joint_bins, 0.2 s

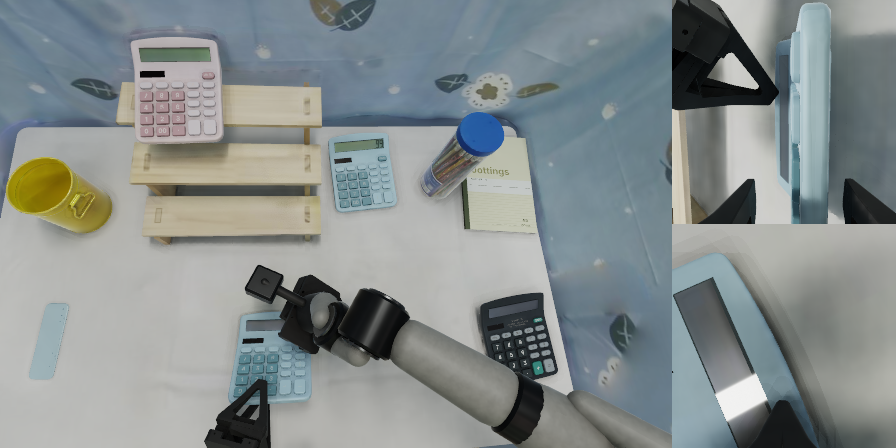R joints -19 21 -57 -96 22 57 -17, 352 71 24, 2 47 -88, 87 -44 -22, 0. L joints 24 76 -53 -141 -55 38 11, 240 109 74, 77 -31 -56, -59 2 -81, 36. Camera 328 37 649, 28 -9 -96, -7 -99 8

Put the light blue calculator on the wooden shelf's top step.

128 128 128 128 128 128 128 0 128 127 129 130 128 127 128 0
